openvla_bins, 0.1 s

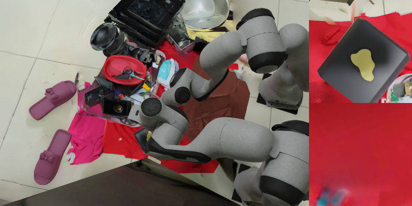R 43 -10 1427, -26 8 96, -64 73 -23, 24. L -10 99 1191, 0 31 95, -94 -33 11, 49. Camera 1376, 0 -31 -95

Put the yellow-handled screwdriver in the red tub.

128 128 128 128 129 128 0 128 128 128 128 128 128 159
